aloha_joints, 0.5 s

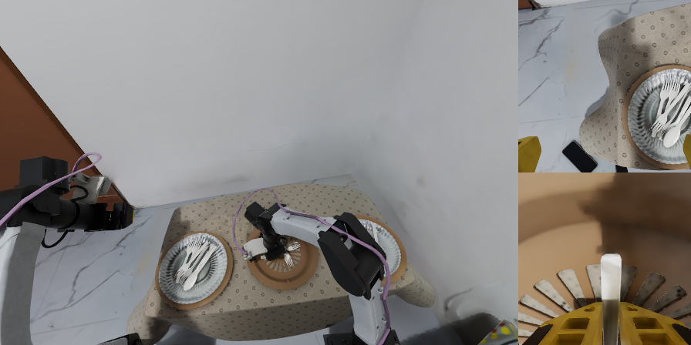R joints 40 116 80 -54 0 -66, 285 -75 14, 0 0 -100, 96 28 0, 10. L joints 13 78 98 -83 5 10, 279 360 303, 47 2 -88, 2 -100 -1, 94. Camera -47 -26 795, 69 -2 -73, -5 -100 -2
[0.225, 1.358, 1.710, -1.445, 0.088, 0.183, 1.00, 0.694, 2.032, 1.393, -0.934, 0.007, -1.159, 0.10]

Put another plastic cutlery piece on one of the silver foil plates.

[0.225, 1.358, 1.710, -1.445, 0.088, 0.183, 1.00, 0.719, 1.988, 1.542, -1.133, 0.002, -1.136, 0.06]
